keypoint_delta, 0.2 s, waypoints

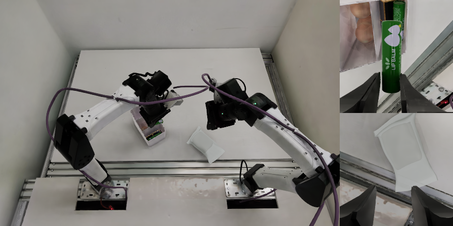R 158 736 375, -32 87 37, 92 20 33, 38. L -82 765 399, 18 98 11, 54 -1 -84, 19. Camera 939, -1 86 50, 100 1 0

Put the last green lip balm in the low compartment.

R500500500496499499504501501 L500509501486500516507500483
